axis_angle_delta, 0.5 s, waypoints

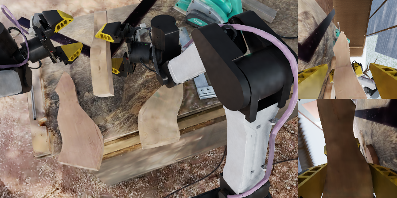R 456 -42 131, 49 87 -10, -23 3 -97, 83. L 524 23 146, 27 -96 0, 0 0 100, 93. Camera 29 -23 595, 45 -17 -87, -32 -95 1

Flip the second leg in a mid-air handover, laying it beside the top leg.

right position: 0.1 -0.1 1.0; rotation: 0.13 -0.98 -0.11 2.7; gripper: 4.2
left rotation: -0.35 -0.94 0.00 0.1; gripper: 9.4
